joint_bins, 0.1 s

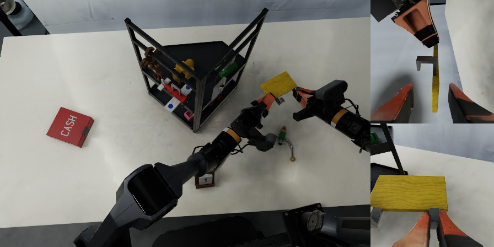R joints -32 96 -36 -81 -47 48, 379 -301 152, 77 43 -47, 43 -89 -12, 10. L joints -62 128 -71 -11 -53 100, 356 -200 161, 65 -75 -7, 1 10 -99, 40. Camera 73 59 874, 31 -2 -95, -8 -100 -1

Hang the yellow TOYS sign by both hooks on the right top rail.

128 128 128 128 128 128 0 128 131 123 127 131 129 102
